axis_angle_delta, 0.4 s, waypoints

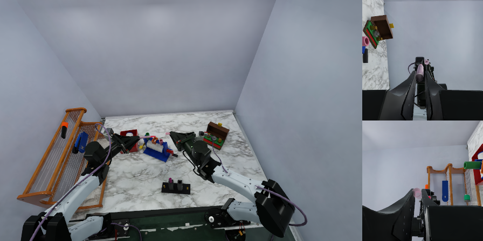R 329 -46 304, 90 44 5, 3 5 -100, 11. L 331 133 287, 71 -70 2, -2 1 100, 12. Camera -111 -68 879, 67 -4 -74, -8 -100 -2

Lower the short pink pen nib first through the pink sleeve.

right position: -0.6 0.0 -2.3; rotation: -0.59 0.61 0.53 3.5; gripper: 0.0
left position: -0.9 -0.1 -0.8; rotation: 0.06 0.42 -0.91 2.3; gripper: 0.0
